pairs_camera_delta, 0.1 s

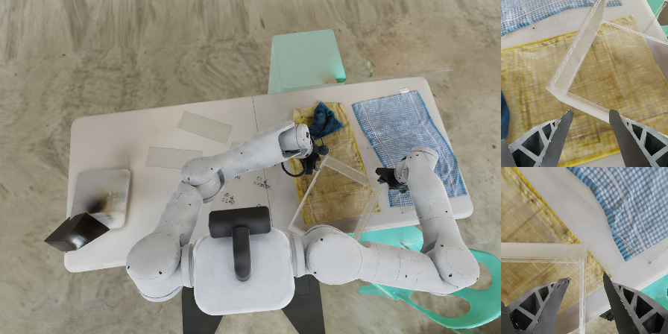R 512 69 1189, 2 28 96, 87 46 -15, 41. L 261 -12 1208, 50 32 81, -9 95 -31, 42. Camera 1291, -1 -32 -95

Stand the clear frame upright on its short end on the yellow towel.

R: position x=-4 y=+8 z=+17 rotation rx=+0.1 ry=+0.1 rz=+0.4 grip=-6 | L: position x=+0 y=+0 z=+0 rotation rx=+0.0 ry=-0.1 rz=+0.0 grip=-1
